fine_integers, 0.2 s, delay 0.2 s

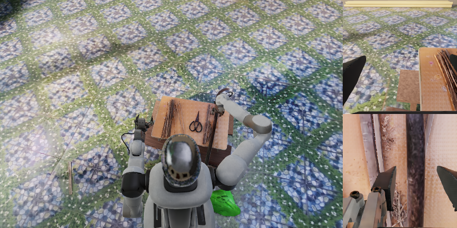R 586 -348 63, 15 -5 -99, -32 -95 0, 50. L 539 212 210, 96 -14 -25, -15 -99 -1, 98. Camera -176 27 1479, 49 0 -87, -5 -100 -2
58573,-34811,6341,30658,-5044,2514,5014,53889,21201,20953,24151,-1995,18673,9840

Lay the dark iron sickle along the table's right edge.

58699,-35330,6343,30643,-5066,2546,5026,53889,21201,20953,24151,-1995,18673,9840
